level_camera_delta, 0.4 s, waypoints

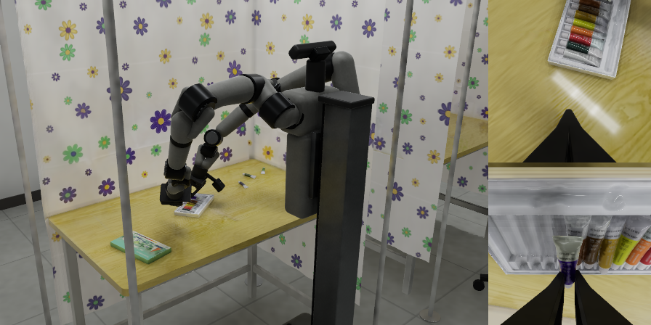R -206 787 1791, -35 93 8, -26 -1 -96, 9. L -228 739 1605, 0 77 64, 100 0 0, 0. Camera 823, 0 34 94, 100 0 0

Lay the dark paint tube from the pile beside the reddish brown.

R503501504501500499495 L500500500500500500500
